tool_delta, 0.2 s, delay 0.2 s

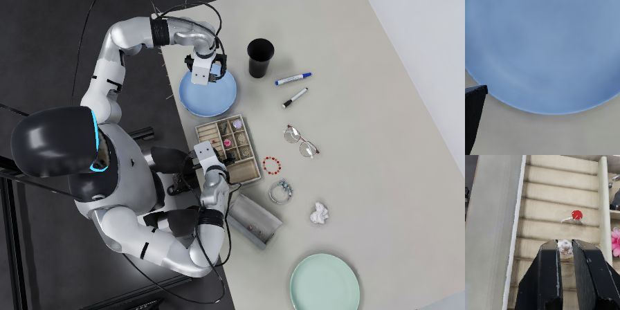R -64 864 246, -14 65 75, 93 -18 33, 8. L -76 801 478, -1 100 0, -99 -1 16, 83. Camera 913, 0 97 26, 100 0 0

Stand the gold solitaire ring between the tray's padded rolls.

R496499501500500500493 L500500500500500500501
